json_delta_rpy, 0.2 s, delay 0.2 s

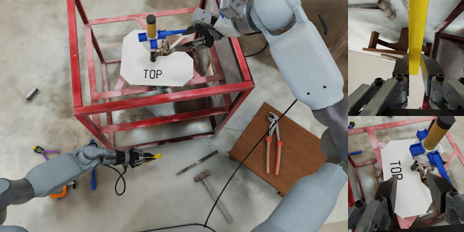R 633 -156 665, 33 59 -74, 94 -26 21, 40. L 359 -11 186, -4 -88 -48, 98 7 -21, 14. Camera 170 -26 1297, 32 -9 -94, -14 -99 5

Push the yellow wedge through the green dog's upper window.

{"right": {"position": {"x": -40.5, "y": 5.7, "z": -1.3}, "rotation": {"roll": 7.6, "pitch": 1.5, "yaw": 1.5}, "grip": 0.40}, "left": {"position": {"x": 0.0, "y": -17.4, "z": 34.8}, "rotation": {"roll": -6.1, "pitch": 1.9, "yaw": 0.8}, "grip": 0.00}}
